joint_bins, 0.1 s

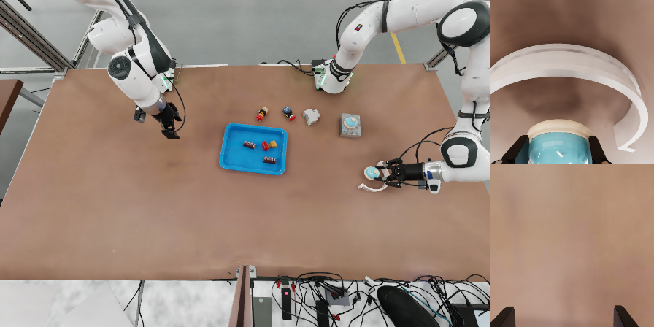R joints 33 -9 -4 -145 8 139 113, 391 -286 194, 0 12 -99, -100 -1 0, 84. L joints 46 47 -27 -94 -9 112 -43, 560 654 52, -18 -59 -79, 95 -32 2, 55. Camera 816 24 948, -33 -1 -94, 0 100 -1

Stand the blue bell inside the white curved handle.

128 128 128 128 128 128 128 246 128 129 128 128 128 129 128 42
